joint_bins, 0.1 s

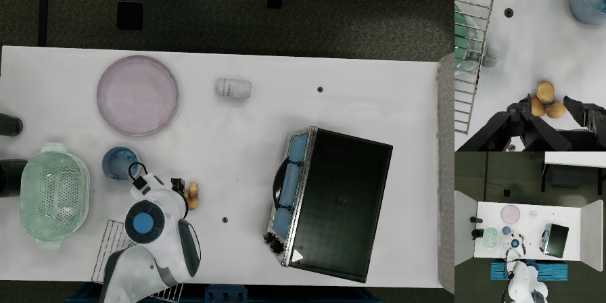R joints 21 14 -1 -150 -2 163 -66, 391 144 62, -1 0 -100, 100 -1 -1, 53. Camera 504 28 935, 4 -2 -100, 2 -100 3

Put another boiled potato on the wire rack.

127 128 129 128 127 128 128 165
